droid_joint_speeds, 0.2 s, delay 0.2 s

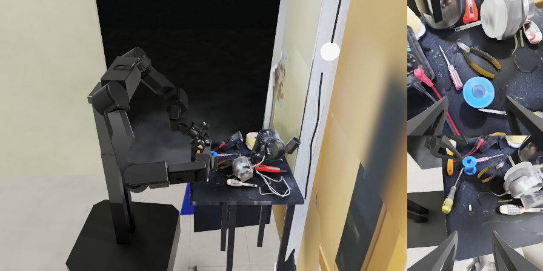R joints -38 45 34 -76 -64 73 55, 424 -223 177, 5 71 -71, 100 -7 0, 43. L joints 32 -23 -82 109 34 68 -41, 398 46 84, 74 -17 -65, -23 -97 0, 70. Camera 551 -1548 1251, -9 82 -56, 99 11 0

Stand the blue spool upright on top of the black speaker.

[0.00, 0.00, 0.00, 0.00, 0.00, 0.00, 0.00, 0.56, 0.00, 0.00, 0.01, 0.00, -0.01, -0.01, -0.01, 0.28]
